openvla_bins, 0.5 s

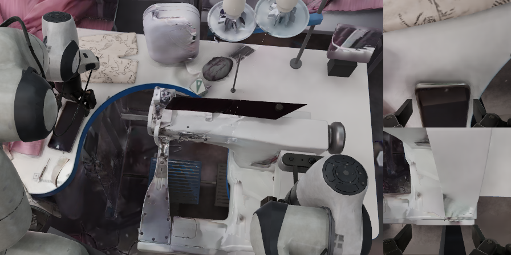R 227 201 959, -1 37 93, 100 9 -3, 87. L -369 -51 1299, -9 65 76, 97 24 -10, 88. Camera 1200, 0 -37 -93

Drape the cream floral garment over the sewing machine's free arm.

128 128 128 128 128 128 255 133 110 99 131 124 121 255
